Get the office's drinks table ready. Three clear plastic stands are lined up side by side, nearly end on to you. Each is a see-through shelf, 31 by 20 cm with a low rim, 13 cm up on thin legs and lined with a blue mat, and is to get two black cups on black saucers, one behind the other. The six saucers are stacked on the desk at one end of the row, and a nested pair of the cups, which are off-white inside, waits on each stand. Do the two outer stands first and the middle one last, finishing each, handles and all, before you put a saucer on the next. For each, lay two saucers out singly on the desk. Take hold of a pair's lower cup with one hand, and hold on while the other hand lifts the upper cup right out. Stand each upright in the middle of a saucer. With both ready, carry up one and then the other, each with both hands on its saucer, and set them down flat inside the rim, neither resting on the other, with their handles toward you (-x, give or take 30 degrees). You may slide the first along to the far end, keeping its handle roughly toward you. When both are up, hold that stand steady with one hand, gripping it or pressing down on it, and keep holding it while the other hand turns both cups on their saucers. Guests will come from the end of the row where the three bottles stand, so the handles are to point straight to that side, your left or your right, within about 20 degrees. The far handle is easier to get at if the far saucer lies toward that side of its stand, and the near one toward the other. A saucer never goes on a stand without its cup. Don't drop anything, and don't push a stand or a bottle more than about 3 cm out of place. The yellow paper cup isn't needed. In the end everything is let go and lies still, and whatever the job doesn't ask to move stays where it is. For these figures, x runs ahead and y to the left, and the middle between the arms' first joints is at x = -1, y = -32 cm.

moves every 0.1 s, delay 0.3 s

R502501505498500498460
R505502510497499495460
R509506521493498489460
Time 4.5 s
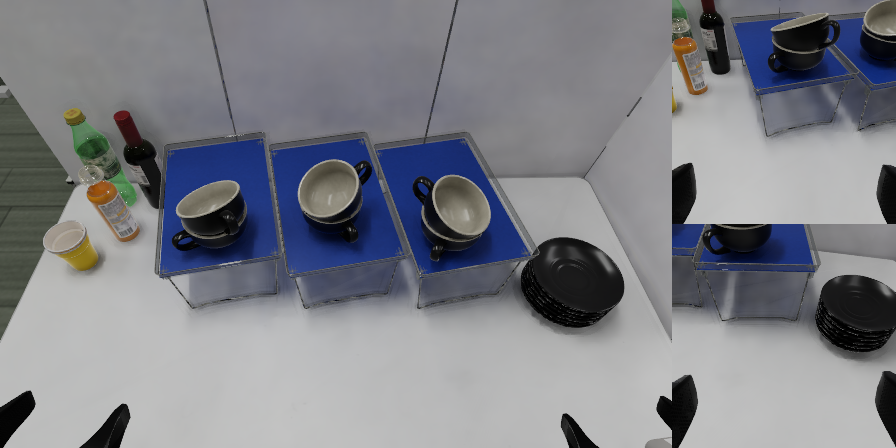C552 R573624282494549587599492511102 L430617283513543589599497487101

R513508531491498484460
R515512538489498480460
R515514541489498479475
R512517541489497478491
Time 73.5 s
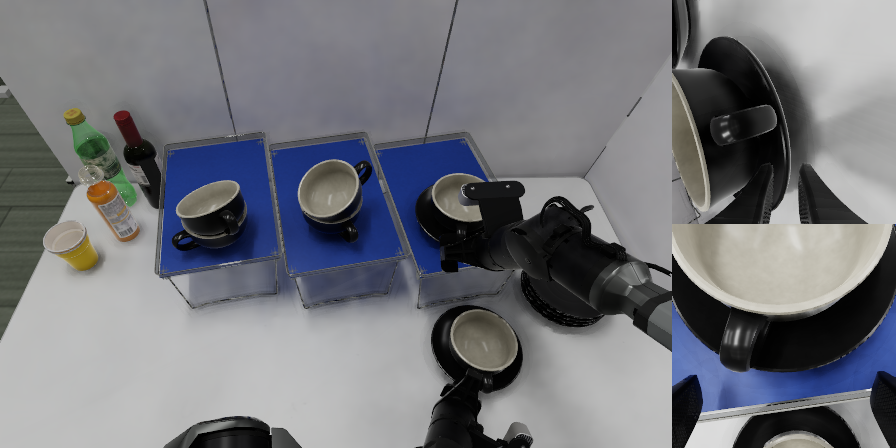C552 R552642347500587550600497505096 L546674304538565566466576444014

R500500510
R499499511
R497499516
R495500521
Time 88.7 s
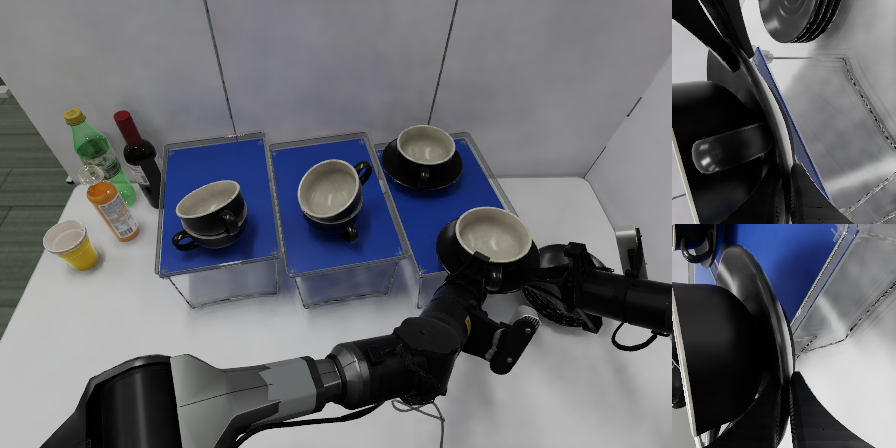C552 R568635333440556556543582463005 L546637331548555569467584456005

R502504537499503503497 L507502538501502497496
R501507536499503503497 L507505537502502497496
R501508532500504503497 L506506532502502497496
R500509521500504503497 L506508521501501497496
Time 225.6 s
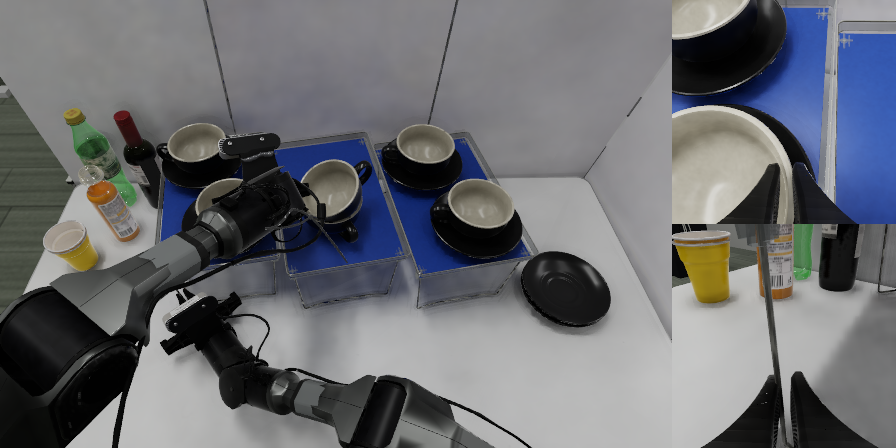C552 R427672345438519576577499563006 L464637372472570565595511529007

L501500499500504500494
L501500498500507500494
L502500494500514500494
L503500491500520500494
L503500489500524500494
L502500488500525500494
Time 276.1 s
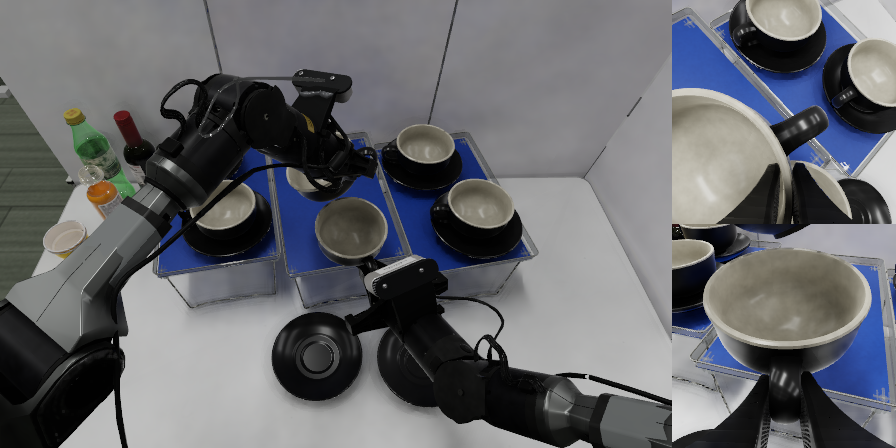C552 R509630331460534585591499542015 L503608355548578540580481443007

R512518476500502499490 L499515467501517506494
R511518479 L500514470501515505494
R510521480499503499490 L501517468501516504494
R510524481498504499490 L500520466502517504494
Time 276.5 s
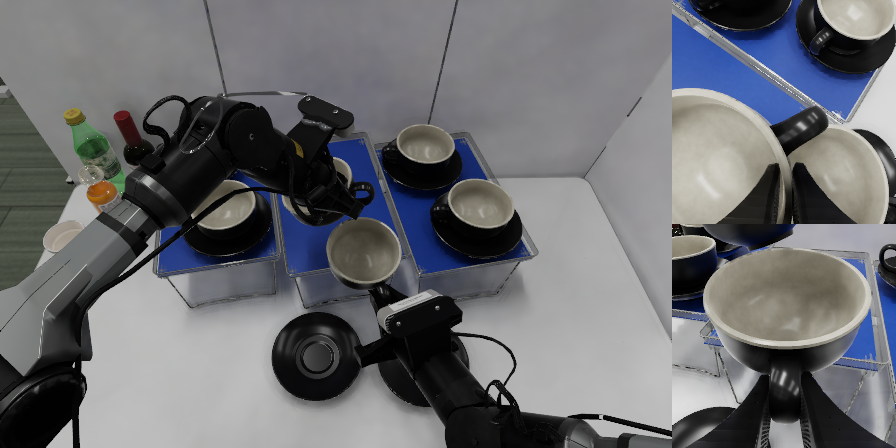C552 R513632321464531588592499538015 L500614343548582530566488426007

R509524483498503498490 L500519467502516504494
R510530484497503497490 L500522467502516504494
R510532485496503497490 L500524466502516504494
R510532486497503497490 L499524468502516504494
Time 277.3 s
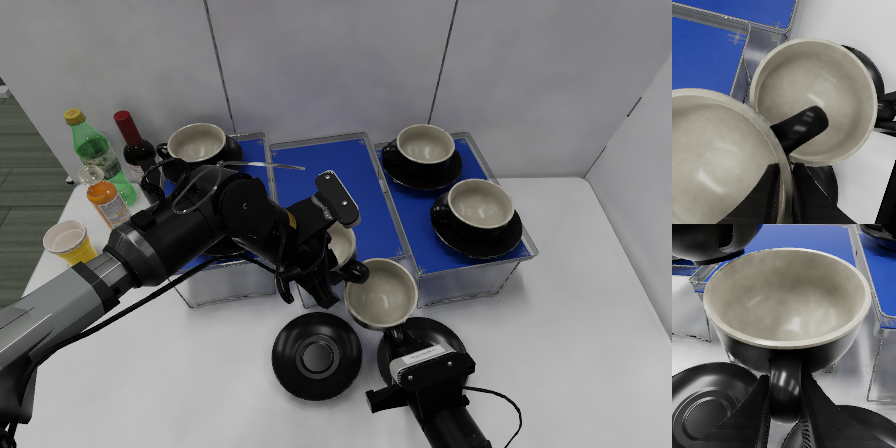C552 R518644311471534589595500531015 L497628324546587515536497407007

R516533490495505496490 L495534473503517504494
R516531490495505496490 L495532476503516504494
R520529490495506496490 L493535480504516504494
R524528490495507496490 L492537484504516504494
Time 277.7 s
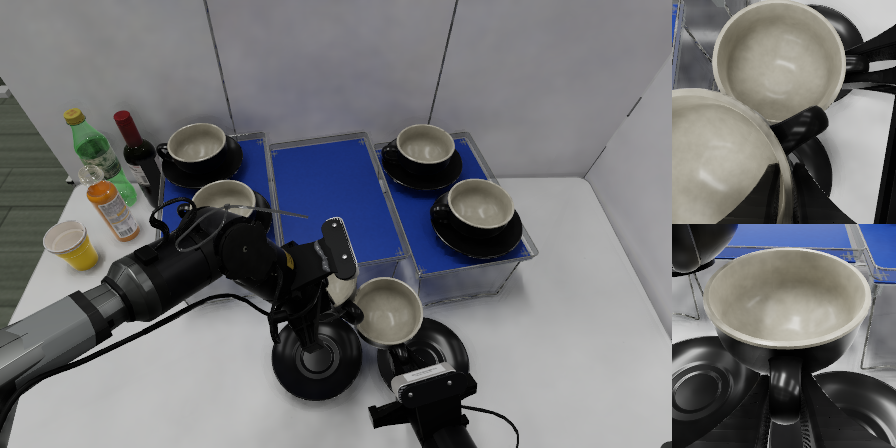C552 R520651308475537589596500527015 L496636316544589510520501402007

R526525491495507496490 L491537487504515504494
R526521491497508496490 L492535490503514504494
R525516492498507496490 L492532493502511504494
R523514493499506496490 L493530494501509504494
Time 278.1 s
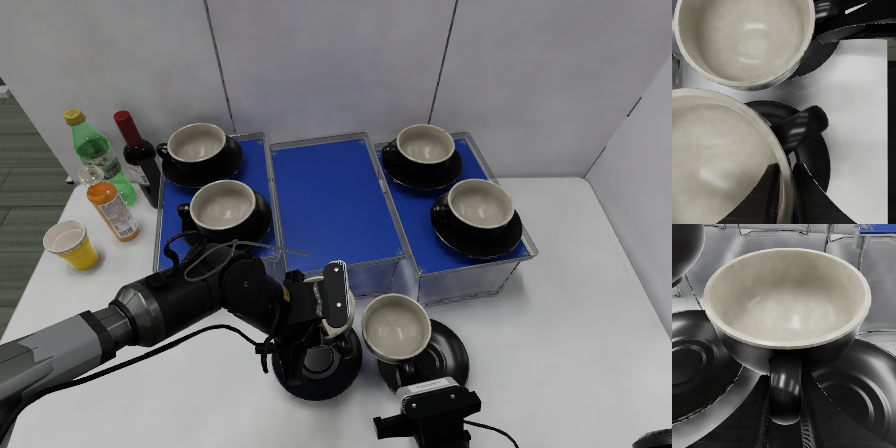C552 R523658305481542589598501521015 L492647310542591507501507400007

R522511495499505496490 L493526495500507503494
R520510496499504496490 L494522495499505503494
R519508497500504496490 L494519495499504503494
R516508498500502496490 L496514495498502502494
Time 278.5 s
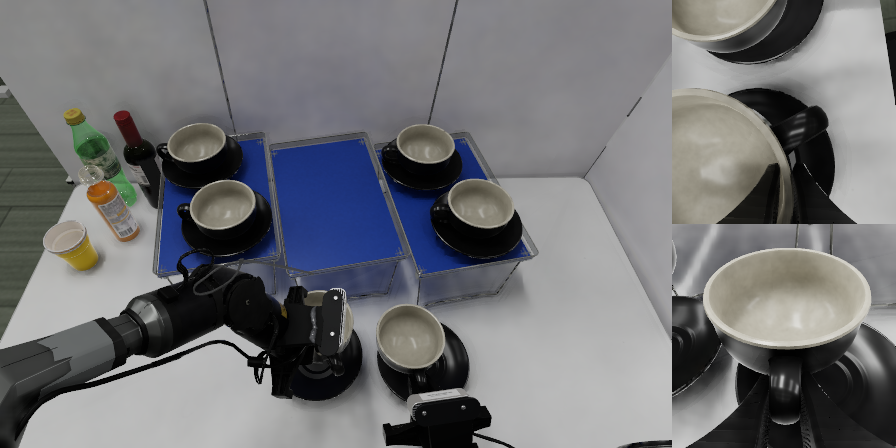C552 R528662303487545589599502513015 L490656309539592505486512402007

R516507498500502496490 L496514495498501502494
R516507497500502495490 L495514495498501502494
R516507497501502495490 L495516494498502502494
R517508497501502495490 L494516494498502502494
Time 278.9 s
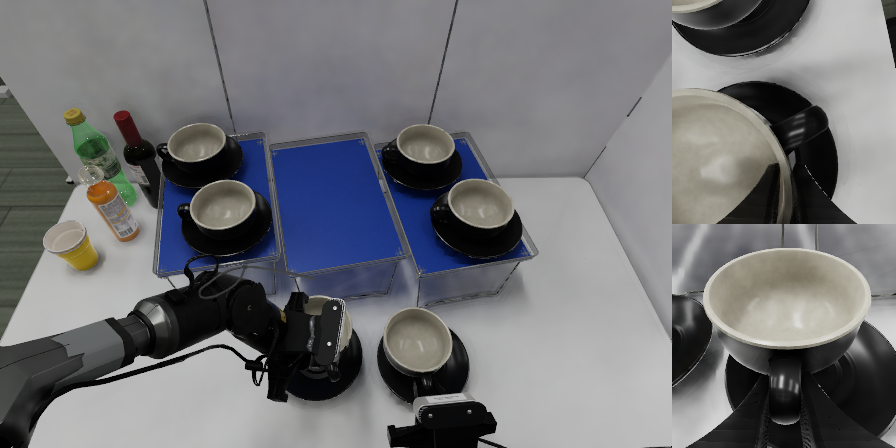C552 R529663302489545589599504510015 L489659309538592505481513403007

R517507498501502495490 L495515494498502502494
R515506499501502495490 L496512495
R514505500501501495490 L497509495497500501494
R513505500500501495490 L497508495497499501494
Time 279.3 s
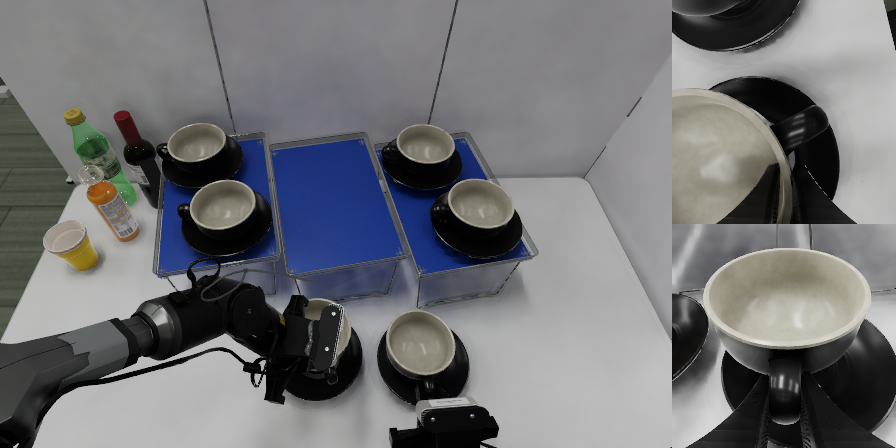C552 R530663301490545589600504509015 L488662309537593505479514403007

R513505500500501495490 L497507494497499501494
R513505500500501495490 L498507494497499501494
R510504500500500496490 L498506494497499501494
R506502500 L499504496
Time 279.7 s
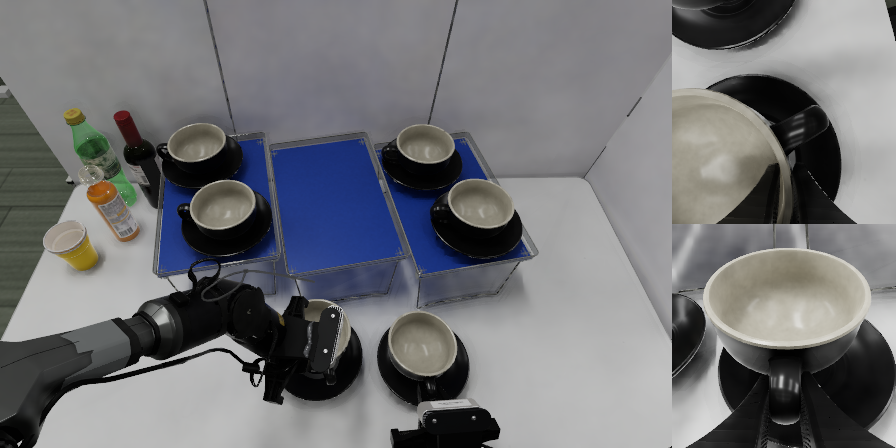C552 R531664301491545589600503508015 L488663309537593505477514404007

R503501500 L500502498
hold
hold
hold
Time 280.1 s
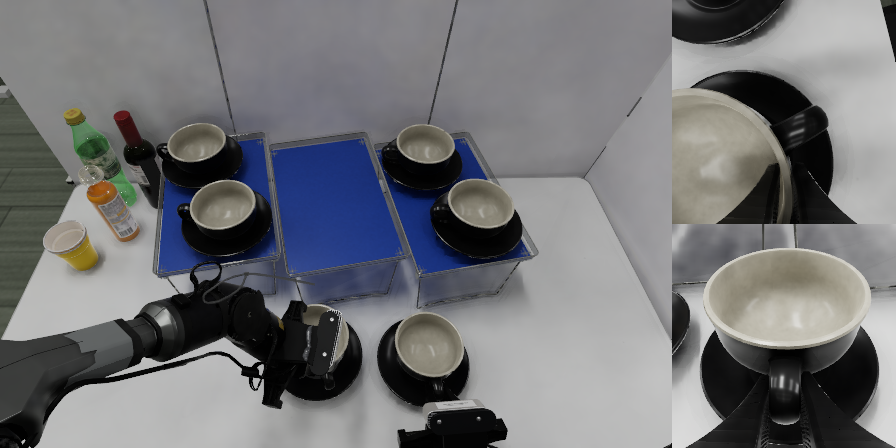C552 R534665301493545589600500508015 L487664308537593503478512403007

hold
R499504500 L500504499
R499509500 L500509499
R499514500 L501515499500500501494
R498517500501500501490 L501519499
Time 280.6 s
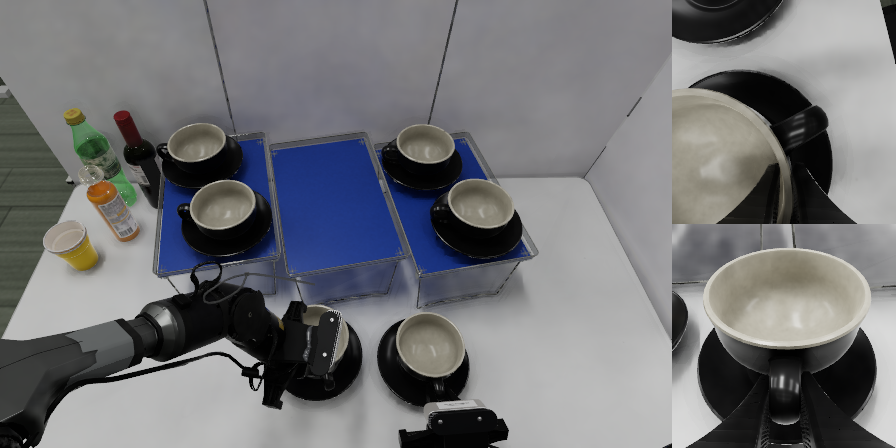C552 R534665301494545589600500507015 L487664308537593503478512403007

R499515500 L501516499
R499512500 L501512499
R497506499 L501506500
R497502499 L501502500
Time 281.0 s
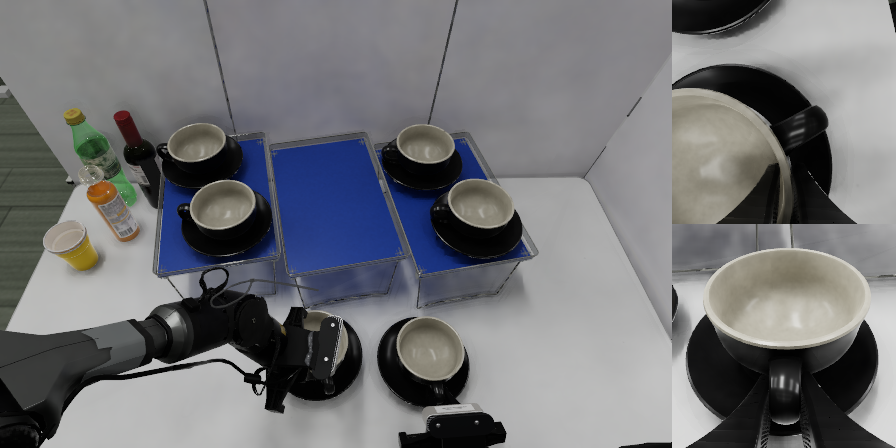C552 R535669301495545589600498507015 L487669307536593502479510403007

R497501499
R498501500
R498501500499499500523 L500500500500501500523
R498501500499500500523 L500500500500501500523
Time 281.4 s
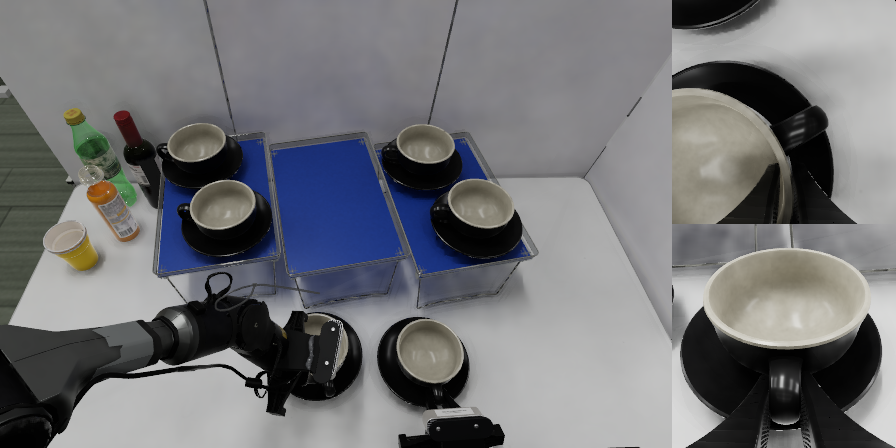C552 R535671301494544590600499507015 L488671307536593503479511403007

R498502499499500500517 L500500499500501500517
R499505498
R499505498
R500505498
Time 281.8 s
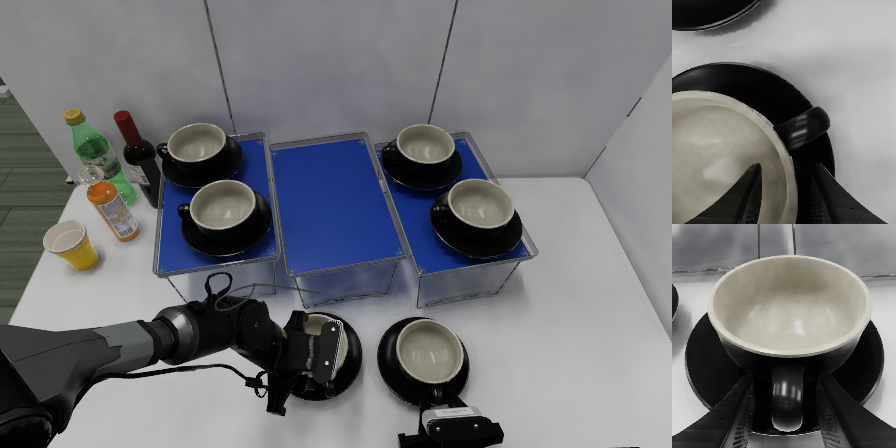C552 R535670302493542591600500507035 L488671307536593503479511403027

R500504498
R500503498
R500502499
R501497495 L498494499
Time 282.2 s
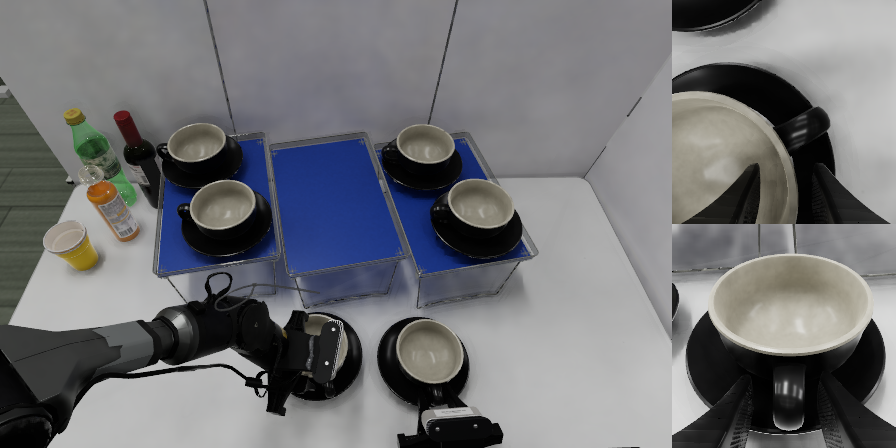C552 R534671301493543590600500507036 L488671307536593503479511403028

R501492490 L496488499
R503487484 L493479499
R505484481 L490473500
R507489486 L491479501
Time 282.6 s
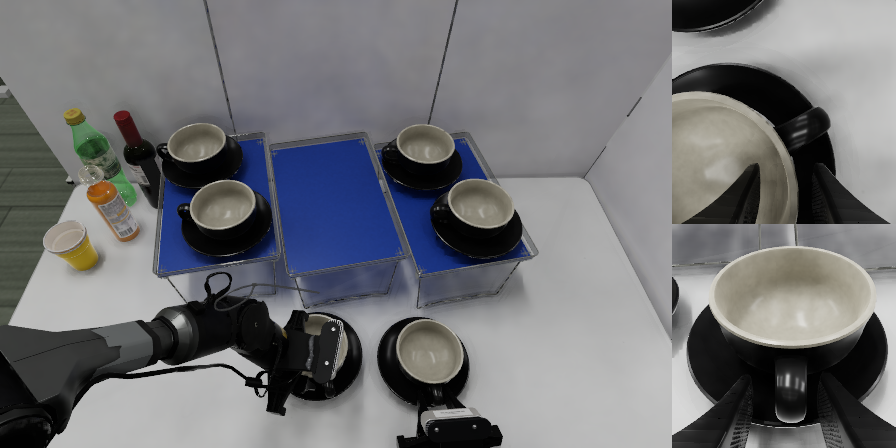C552 R534671300493544589600500508036 L488670307536593503479512403028

R507494493 L494488501
R506498498 L496496501
R504498500 L497498502
R504499500 L497498502
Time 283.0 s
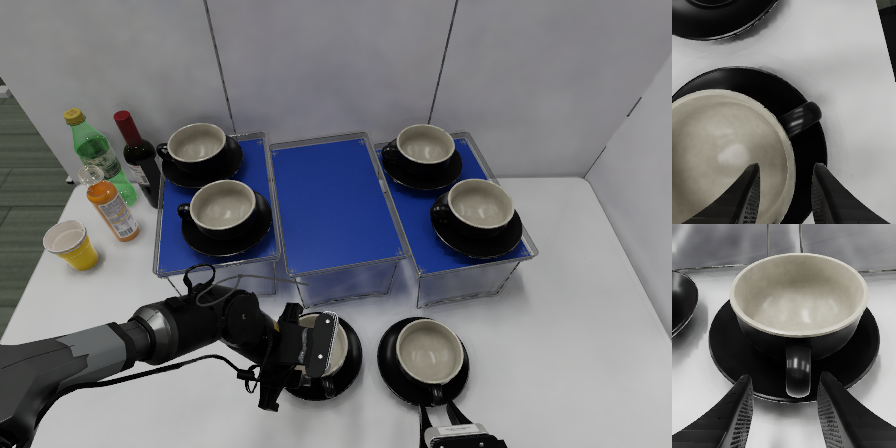C552 R534667295492544590600501508036 L486663307537593503478512403028

R504499501 L497498502
R503499501 L498499502
R503499501 L499499501
R503499500
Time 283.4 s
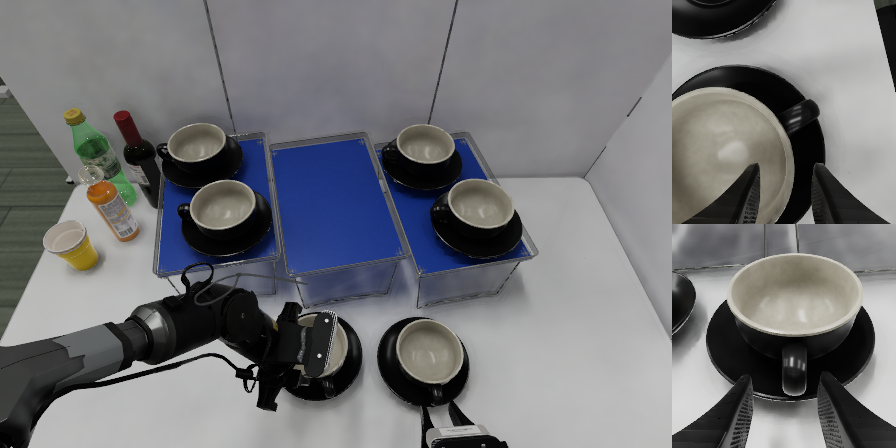C552 R534667295493544590600501507036 L486663307537593503478511403028

R502500500
hold
hold
hold
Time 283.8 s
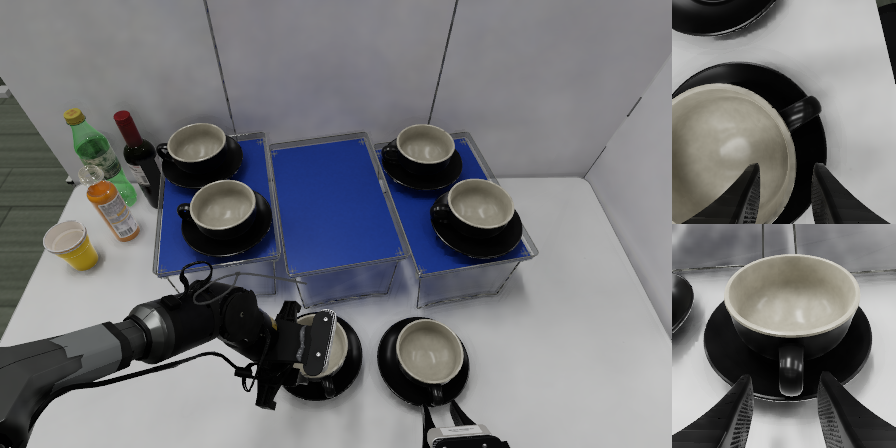C552 R535667295493544590600500507036 L485663307536593503479511403028

R499493505501498498486
R497487509501496496486
R494477517502492492493
R491469524504489489500
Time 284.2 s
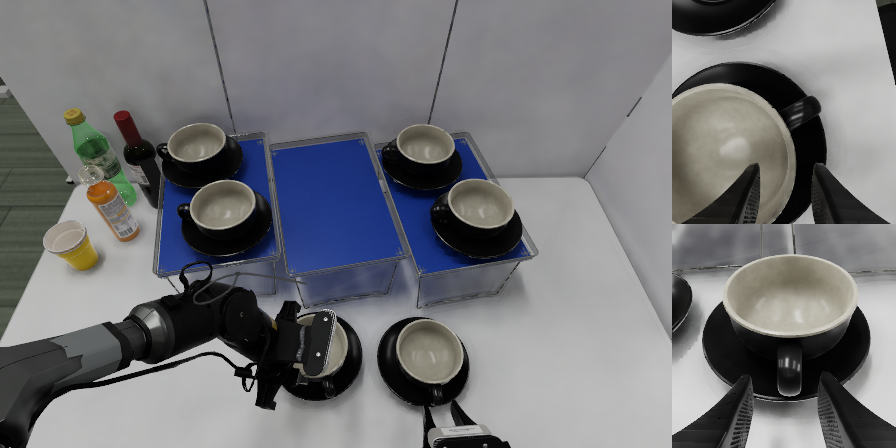C552 R535666295494544590600500507033 L485663307536593503479511403028

R491469525504488489500
R492471530505486487500 L502498499501500501493
R492474534506485485500 L505497497502500501493
R493482527504487487500 L505497496
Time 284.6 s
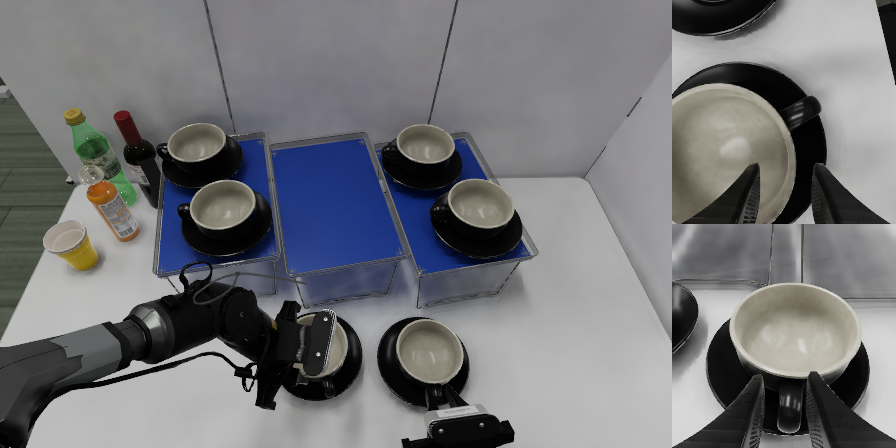C552 R534660300491544589599493514023 L485663307536593503479511403028

R494485528505485486500 L511494493505500502500
R496486531505484486500 L517491489508500503500
R499488534506481484500 L523492489511500504500
R500490532506480482500 L525495493513499503500
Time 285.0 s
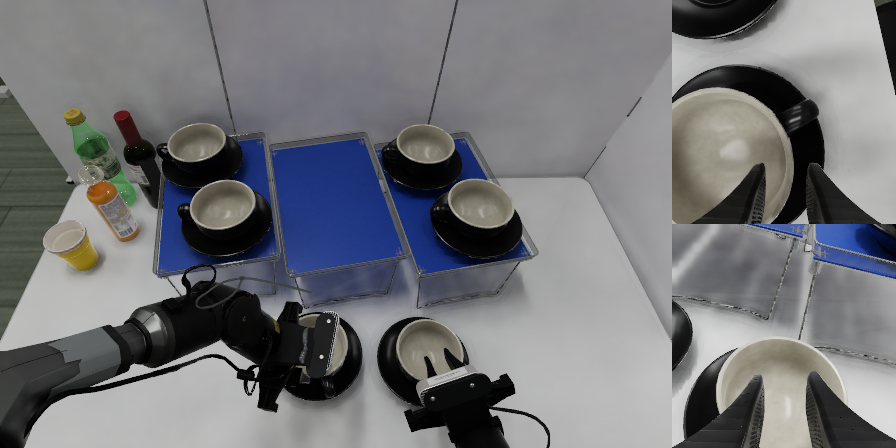C552 R534653310485542589593475527023 L487662306535594504479512403022

R503493528507479482500 L527499496513499503500
R505494524507479482500 L527501497513499502500
R506495519507479483500 L528505497513499502500
R507496515507479483500 L528508497513499502500
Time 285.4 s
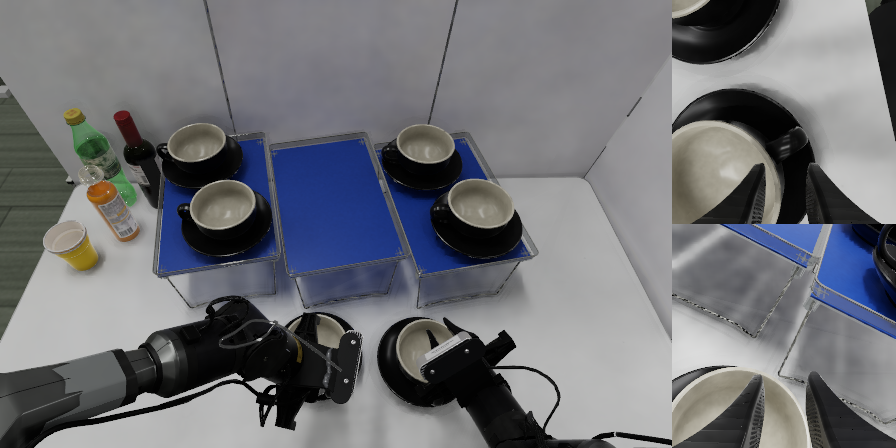C552 R535651319478542588582459540023 L492660302530594514477521405022

R509497511508479483500 L528510497513499502500
R510498508508480483500 L528510497513500502500
R511498504509480484500 L527511496512500501500
R513499501508480485500 L526511495512500501500
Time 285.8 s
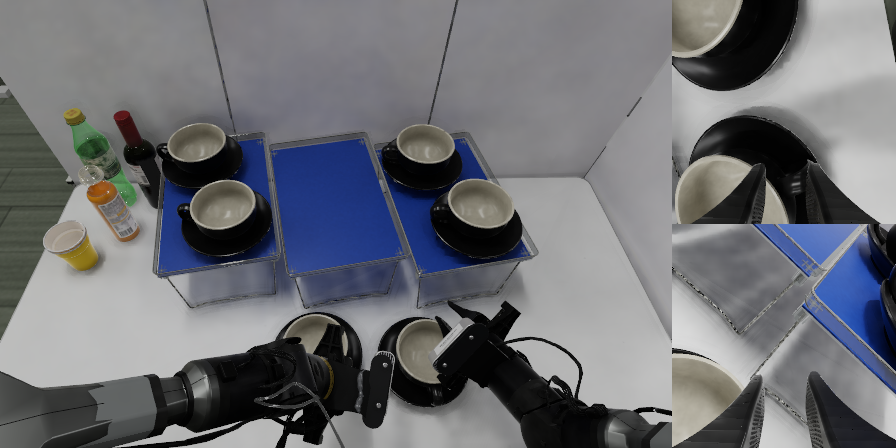C552 R540652325466543584559440554023 L501661301525592530478536409022

R514500497508480485500 L524512494512500501500
R514500494509479485500 L522513494512500502500
R514500490510479486500 L521514495513500502500
R514501488510479486500 L520514495513500501500
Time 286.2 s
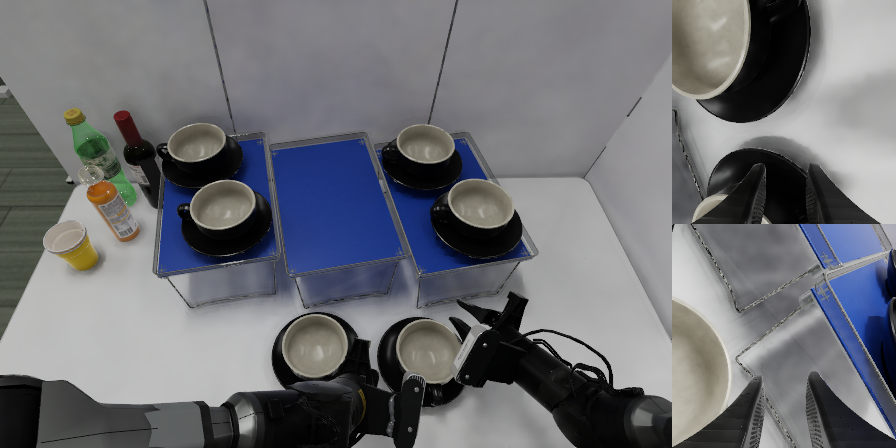C552 R545653325458544579537429560023 L509663300525587542478547415022

R513504484509478486500 L519514495513500501500
R513508481508478486500 L519514494513500500500
R512512479508478486500 L519515494513500500500
R510514479508477486500 L519516494513500500500
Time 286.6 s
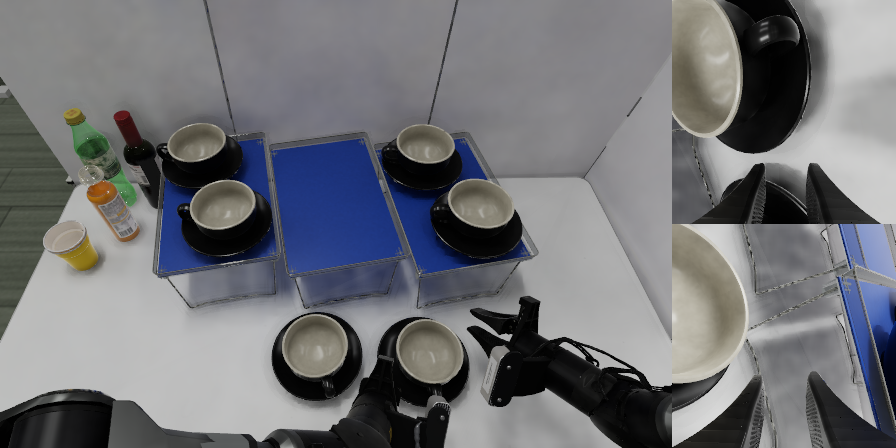C552 R551655321449546573511420558023 L515666299525581554477559422022

R507517478507477486500 L518516495512501500500
R505519478507477486500 L517516496512501500500
R502521481506478488500 L513512497509501500500
R500519486506481490500 L508509498506501500500
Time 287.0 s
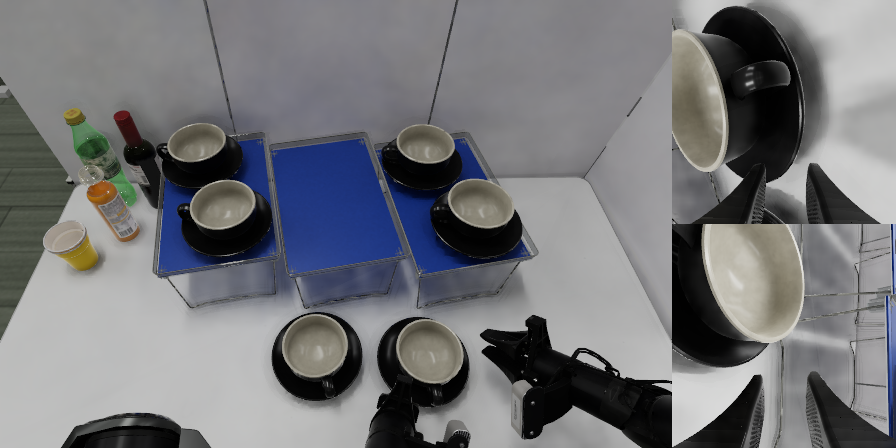C552 R555660313441550563484416552023 L522670297525572564478569431022

R499516490505484492500 L504506498504500500500
R499513494504488493500 L502505498
R499512496503490494500 L501504498
R499512498502492495500 L500504498
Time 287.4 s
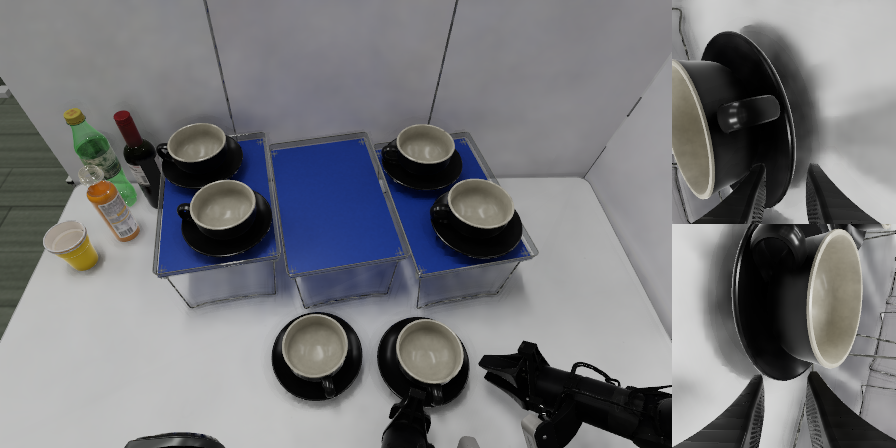C552 R555668306434556550461417540023 L526673297526566570478575438022

R498511499501493495500 L500504498
R498510499501493496500 L500504498
R500508500501495496500 L500503499
R500507502501496497500
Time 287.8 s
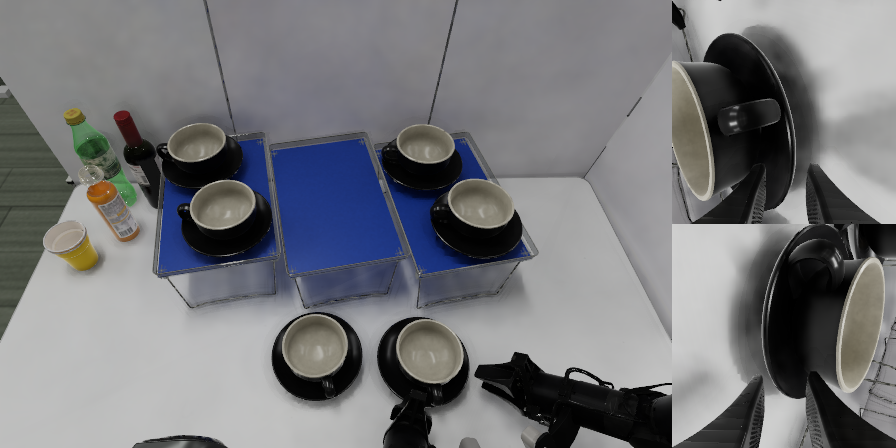C552 R554671304432558545453419534023 L526673297526565571479576438022

R500507502501496497500
R501505503501497498500
R502504504
R503502505
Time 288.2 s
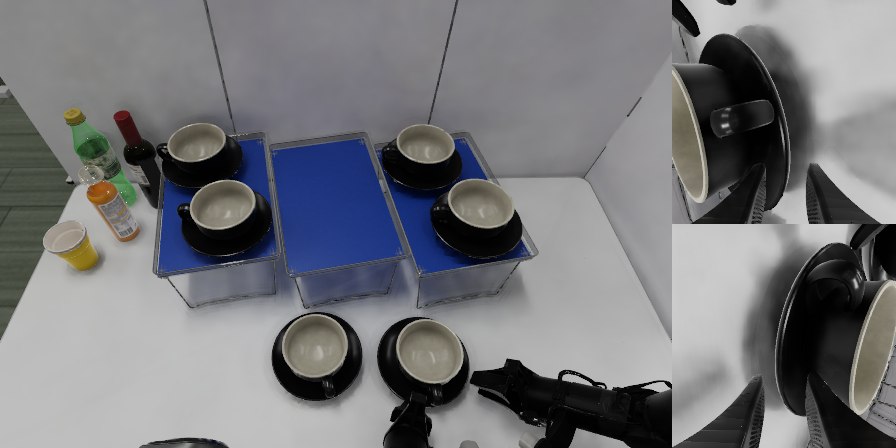C552 R553673302431560541448420530023 L526674296526565571478576439022

R502502505
R503501505
R503501504
R502501503
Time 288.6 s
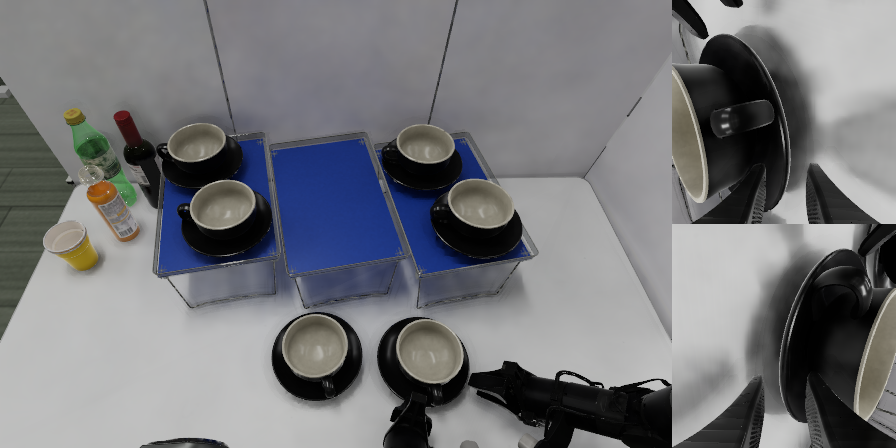C552 R553674302431560541447420529023 L526674296526565572478576439022

R501501501
hold
hold
hold
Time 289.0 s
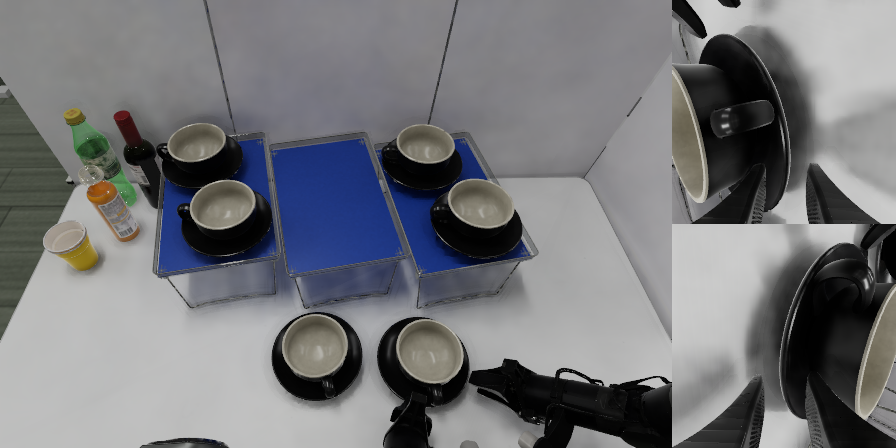C552 R553674303431560541447420528023 L526674296526565572478576439022

R498502501 L501502502
R496504502 L502504504
R492507505 L503508509
R489510507 L503511513499501500500
R488510508 L504512515
R489510508 L505512513
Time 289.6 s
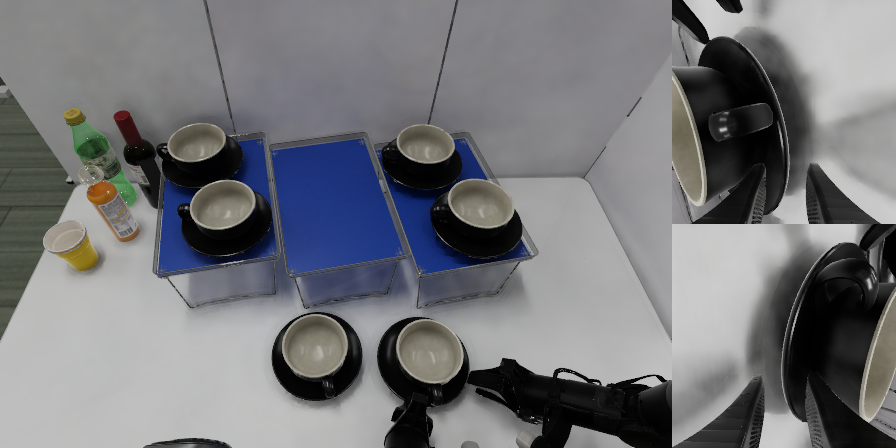C552 R553675303431560540447420530023 L527675297526565572477576439022

R493506506 L504509508
R496502504 L503506504
R498499502 L501503502
R498499501 L501502501
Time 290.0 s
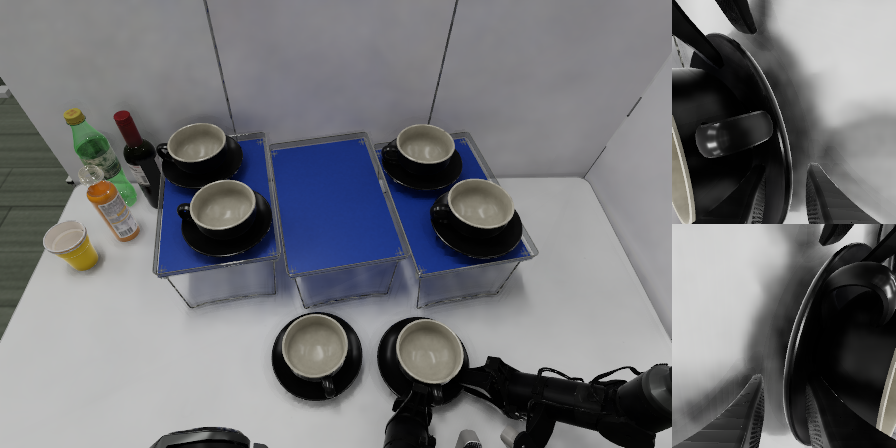C552 R549679306432561540447421531023 L528678301526565572476576440022

R498498501 L501502501
R498498501
R499498501501500500478 L500501501499500500477
R499498501501500500478 L500501501500500500477
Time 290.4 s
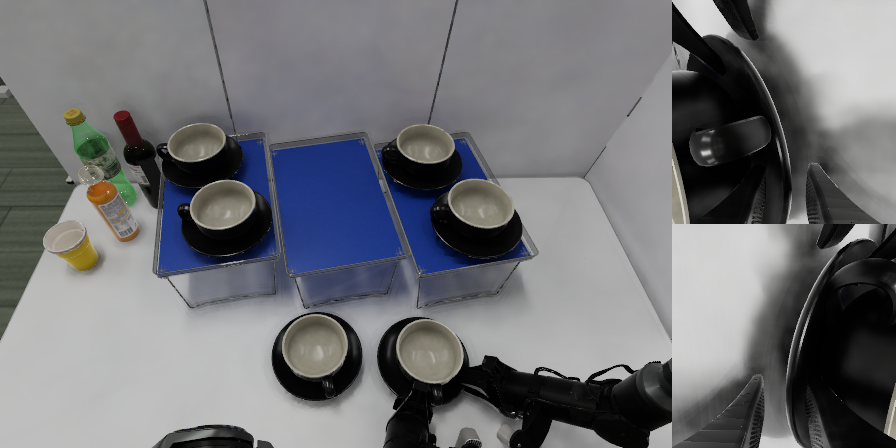C552 R549679306432561540446421530023 L528679302526565571476576440022

R500499501501500500491 L500500500500500500491
R501501499501499498494 L499502498500502502494
R501501499501498498494 L499502498500502503494
R501501499501498498494 L499502498500502503494
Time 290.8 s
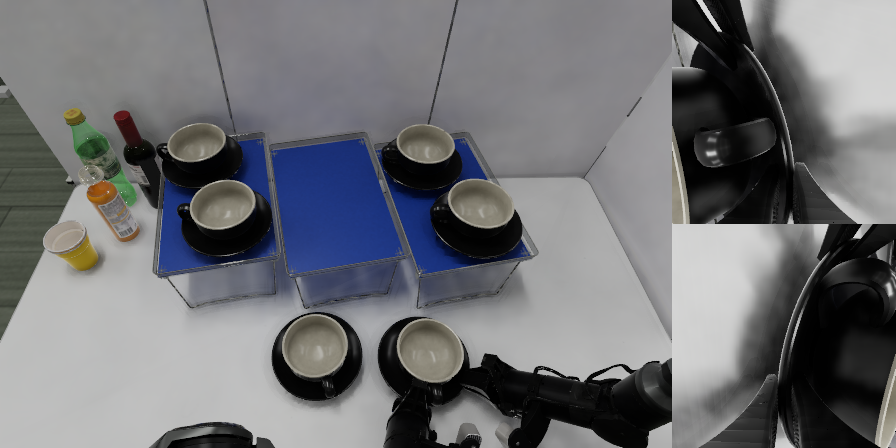C552 R548679306432560541448420531007 L528679302526565571480576438007

R501498499502499499494 L499499499501502502494
R501495500 L500496499502502502494
R501488499503499501494 L499489499504502501494
R500481500503499503494 L499481499506502500494
R499478500504498504494 L498478500507501500494
R497477500504498505494 L497478500508501501494
